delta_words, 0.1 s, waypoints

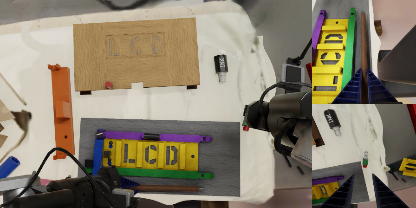R 255 627 27, 6 99 14, 98 -3 -21, 40. L -31 730 -145, 74 68 -1, -2 0 -100, 14. Camera 749, 3 100 10, 100 -3 0

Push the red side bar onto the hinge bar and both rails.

R right 22 up 10 away 4 tipaway 2 cw 1 open 1 L right 1 ccw 1 close 14
